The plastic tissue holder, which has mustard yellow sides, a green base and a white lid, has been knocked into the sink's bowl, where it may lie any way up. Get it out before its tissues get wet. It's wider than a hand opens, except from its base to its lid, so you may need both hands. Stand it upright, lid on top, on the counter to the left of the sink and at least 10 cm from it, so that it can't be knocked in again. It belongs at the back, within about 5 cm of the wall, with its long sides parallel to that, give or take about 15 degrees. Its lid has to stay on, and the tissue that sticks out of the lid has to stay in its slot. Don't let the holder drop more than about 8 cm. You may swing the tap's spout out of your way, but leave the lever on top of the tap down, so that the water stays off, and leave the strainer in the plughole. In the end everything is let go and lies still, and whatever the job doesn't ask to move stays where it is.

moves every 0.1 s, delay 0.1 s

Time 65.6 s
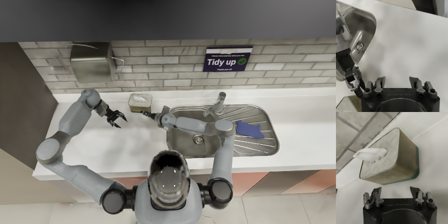C555 R457810459440556557570571504070e581741381 L430784417549587497426540446058e369712332

R529500497e522487493
R541501501
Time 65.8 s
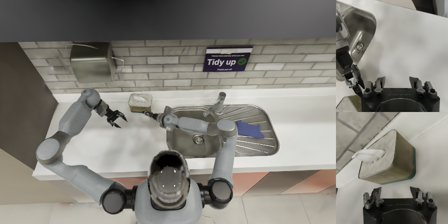C555 R462809459439555557570572505070e586739379 L430784417549587497426540446058e369712332

R525502499
R523501500
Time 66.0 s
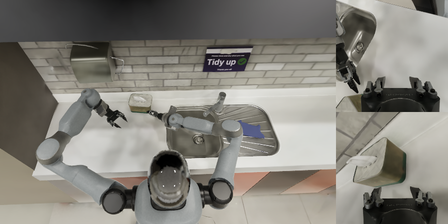C555 R469810460440556557570571504070e590737378 L430784417549587497426540446058e369712332

R529500500
R541501504
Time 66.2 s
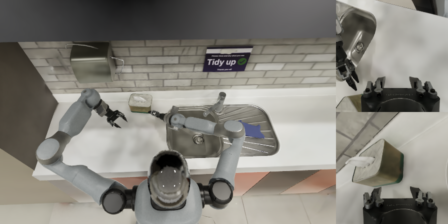C555 R474809460439555557570571505070e594737376 L430784417549587497426540446058e369712332

R525501502e514490493
R516501512e502491499
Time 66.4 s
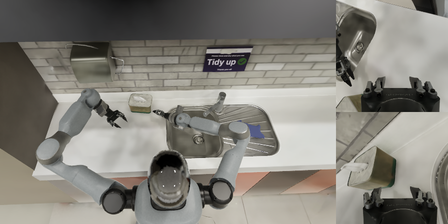C555 R480810461440556557570571504070e597735374 L430784417549587497426540446058e369712332

R516500523
R521500529
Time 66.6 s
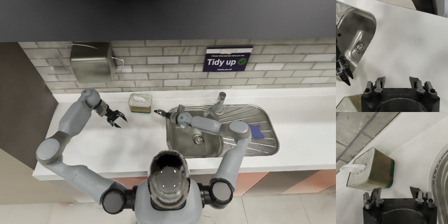C555 R482810464439556556570572505070e598734374 L430784417549587497426540446058e369712332

R512500533
R501500536
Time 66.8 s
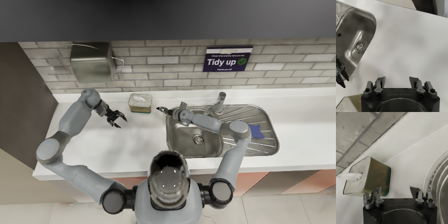C555 R485810470439556557570571505070e596734375 L430784417549587497426540446058e369712332

R498500534
R496500534
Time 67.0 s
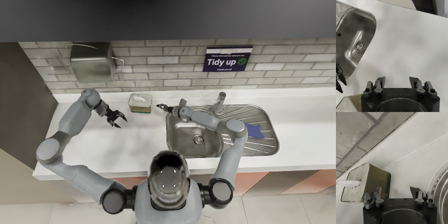C555 R483810477439556557570571505070e591735377 L430784417549587497426540446058e369712332

R492500536
R493499527
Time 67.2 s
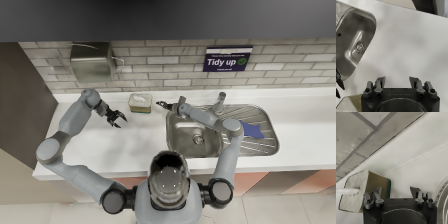C555 R481810483439556556570571505070e586736379 L430784417549587497426540446058e369712332

R490499514
R485501505
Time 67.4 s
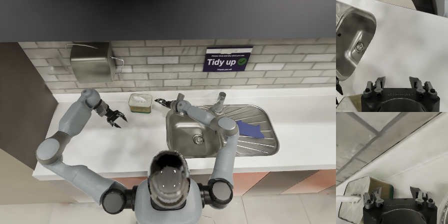C555 R480810487440556557570571505070e582737381 L430784417549587497426540446058e369712332

R477500500
R478499500
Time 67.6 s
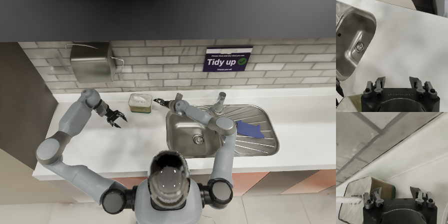C555 R475810486440556557570571505070e579737382 L430784417549587497426540446058e369712332

R481499500e489509503
R483500500e490510502
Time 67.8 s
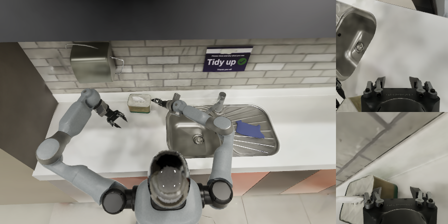C555 R472810486440556557571571505070e577739382 L430784417549587497426540446058e369712332

R486500500
R492500500
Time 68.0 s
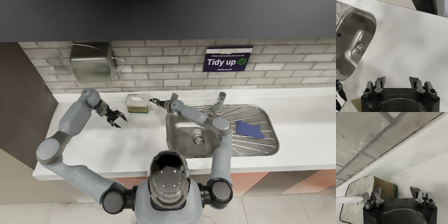C555 R468810486439556557570571505070e575740382 L430784417549587497426540446058e369712332

R493500500
R493500501
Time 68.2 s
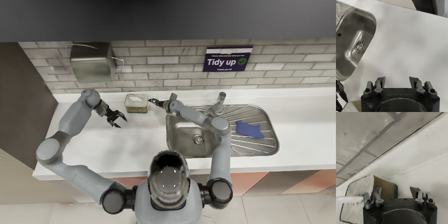C555 R468810486440556557570571505070e574740383 L430784417549587497426540446058e369712332

R491500500
R492500500
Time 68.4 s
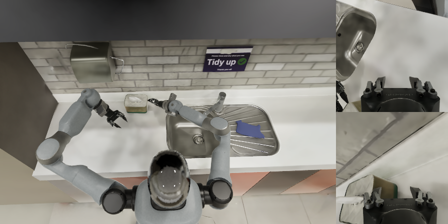C555 R466810486440556557570571505070e573740383 L430784417549587497426540446058e369712332

R493500500
R493500500
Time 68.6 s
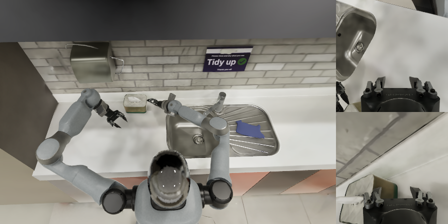C555 R464810486440556557570571505070e572740383 L430784417549587497426540446058e369712332

R496500500
R498500500
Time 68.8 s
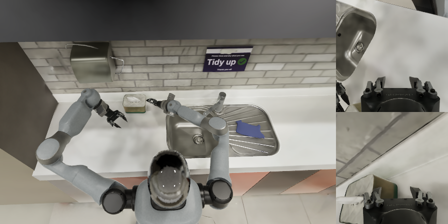C555 R464810486440556557570571505070e571741383 L430784417549587497426540446058e369712332

hold
hold
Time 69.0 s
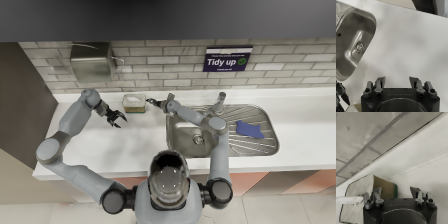C555 R464810486440556557570571505070e572740383 L430784417549587497426540446058e369712332

R512496496
R524492492
R529483483
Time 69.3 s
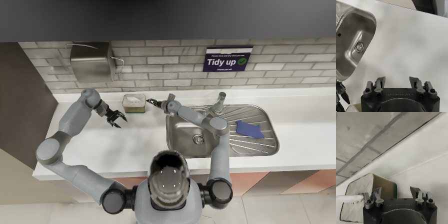C555 R468809485439556557570571505070e576739382 L430784417549587497426540446058e369712332

R524477473
R516472464
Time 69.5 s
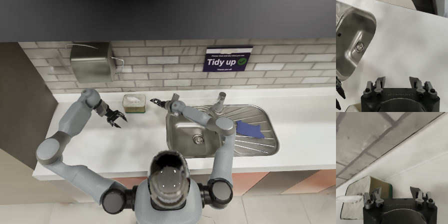C555 R474804480440556557570571504070e584736380 L430784417549587497426540446058e369712332

R515471462
R507481476
